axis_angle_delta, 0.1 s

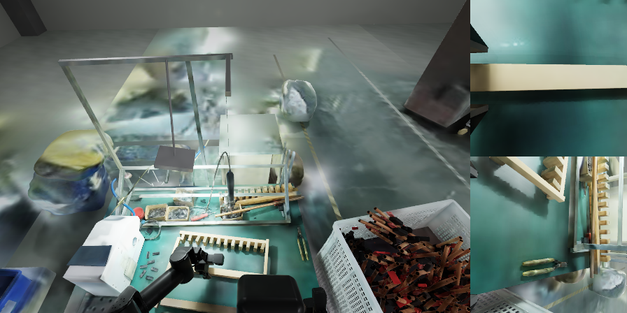R 264 -226 135, 82 11 -56, 13 -99 0, 107. L 362 226 38, -1 -29 -96, -100 8 -1, 56. Camera -46 64 1303, 70 4 -71, 4 -100 -1

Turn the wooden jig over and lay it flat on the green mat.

left position: 0.1 -0.2 -0.8; rotation: -0.29 -0.53 0.79 0.1; gripper: 5.6
